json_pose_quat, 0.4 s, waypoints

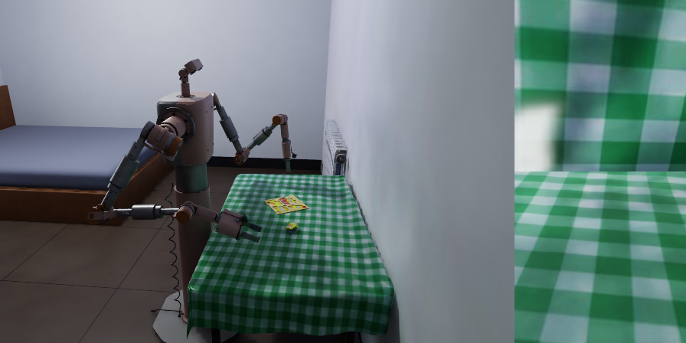R 374 -419 102, 94 -1 -35, 0 -100 1, 78. L 477 365 106, 13 -13 -98, 3 -99 13, 78. Camera 513 -1776 863, -10 93 -34, 99 10 0
{"right": {"position": [0.374, -0.419, 0.102], "rotation": [0.005, 0.821, 0.003, 0.571], "gripper": 0.078}, "left": {"position": [0.477, 0.365, 0.106], "rotation": [0.064, 0.996, 0.018, 0.063], "gripper": 0.078}}

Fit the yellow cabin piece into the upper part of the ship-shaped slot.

{"right": {"position": [0.375, -0.420, 0.105], "rotation": [0.006, 0.820, 0.003, 0.572], "gripper": 0.077}, "left": {"position": [0.492, 0.225, 0.157], "rotation": [0.264, 0.953, 0.038, 0.145]}}
